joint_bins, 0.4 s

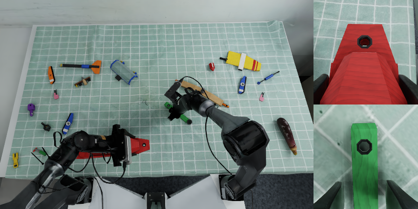R joints 29 109 -62 7 33 -24, 324 -93 18, 16 18 -97, 75 -66 0, 37. L joints -24 62 -31 -52 50 92, 141 88 140, 6 -66 -75, -100 -8 -1, 58. Camera 6 0 928, 36 -1 -93, -2 -100 0

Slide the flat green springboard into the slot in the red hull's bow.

126 113 130 129 140 127 95 128 127 128 128 127 128 112
